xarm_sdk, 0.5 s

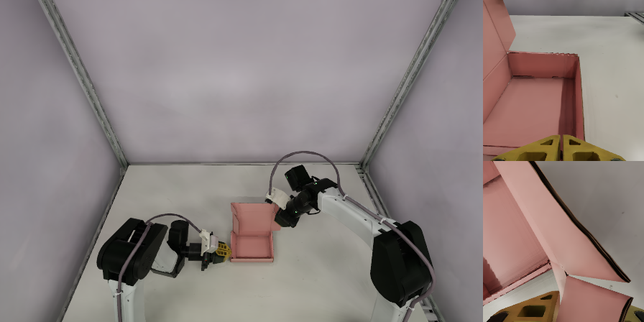R 381 -103 117, 20 37 -91, 86 -52 -2, 10. L 287 75 52, 4 -99 -17, -100 -4 1, 0. Camera -73 42 861, 70 -2 -71, -1 -100 1
right.set_servo_cartesian([380.5, -103.1, 116.6, -178.8, -24.6, 58.5])
right.set_gripper_position(92)
left.set_servo_cartesian([287.2, 75.1, 52.0, 176.6, -80.3, -84.5])
left.set_gripper_position(0)

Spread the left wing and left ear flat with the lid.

right.set_servo_cartesian([380.2, -95.3, 121.7, -177.8, -27.0, 85.8])
right.set_gripper_position(83)
left.set_servo_cartesian([284.2, 76.0, 48.8, 171.8, -80.0, -79.7])
